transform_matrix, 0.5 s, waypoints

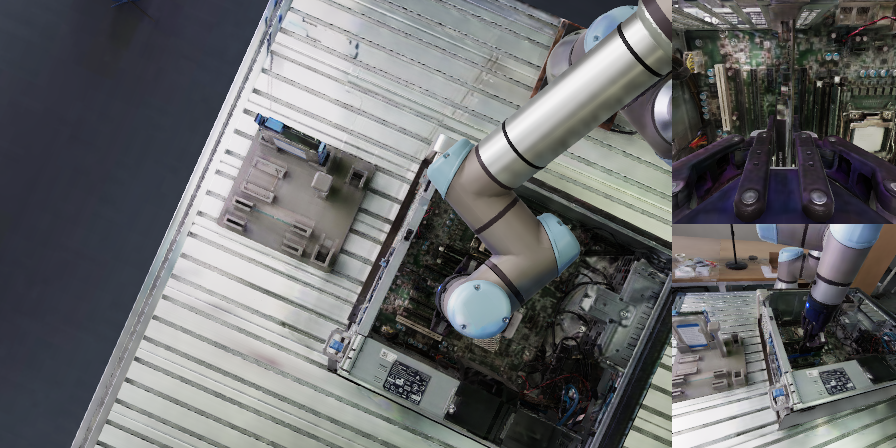R 456 -83 104, -2 0 -100, -100 4 2, 16. Camera 481 -278 1494, -4 -2 -100, -40 92 0
matrix: -0.041 -0.999 -0.020 0.456 -0.999 0.041 -0.002 -0.083 0.003 0.020 -1.000 0.104; gripper: 0.016

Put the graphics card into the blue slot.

matrix: -0.043 -0.999 -0.021 0.455 -0.999 0.043 -0.002 -0.086 0.003 0.021 -1.000 0.099; gripper: 0.000
